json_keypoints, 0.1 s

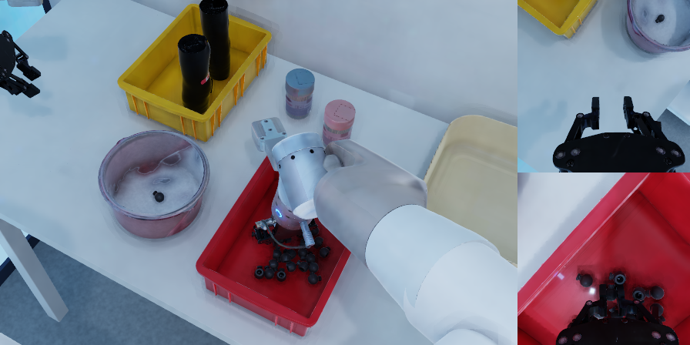R 466 -50 19, 17 20 -97, 74 -67 0, 12. L 424 356 183, 30 -36 -88, -77 -64 0, 27. Camera 33 -265 853, 50 30 -81, 51 -86 0
{"right": {"points": [444.9, -73.4, 134.7, 453.8, -39.1, 18.9, 477.4, -60.4, 18.8]}, "left": {"points": [388.0, 399.2, 288.7, 405.8, 340.6, 182.8, 442.3, 371.0, 182.8]}}

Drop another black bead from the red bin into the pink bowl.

{"right": {"points": [445.3, -73.1, 135.8, 458.6, -43.1, 20.0, 473.4, -56.5, 19.9]}, "left": {"points": [388.1, 399.3, 288.8, 405.9, 340.6, 183.0, 442.5, 371.2, 182.9]}}
